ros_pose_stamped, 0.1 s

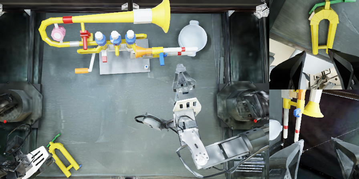R 86 -137 346, 93 12 -35, 32 25 92, 51. L -226 312 87, -18 -19 -96, 66 -75 3, 43. Camera 1 -5 857, 8 -2 -100, 0 -100 2
right_pose: {position: {x: 0.0857, y: -0.1371, z: 0.3463}, orientation: {x: 0.476, y: 0.671, z: 0.386, w: 0.418}}
right_gripper: {position: 0.0514}
left_pose: {position: {x: -0.2255, y: 0.3125, z: 0.0871}, orientation: {x: 0.929, y: 0.345, z: -0.121, w: 0.059}}
left_gripper: {position: 0.0433}

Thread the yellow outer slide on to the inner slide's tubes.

right_pose: {position: {x: 0.0847, y: -0.1361, z: 0.3445}, orientation: {x: 0.471, y: 0.674, z: 0.386, w: 0.419}}
right_gripper: {position: 0.0519}
left_pose: {position: {x: -0.2256, y: 0.3127, z: 0.0756}, orientation: {x: 0.932, y: 0.339, z: -0.118, w: 0.060}}
left_gripper: {position: 0.0441}
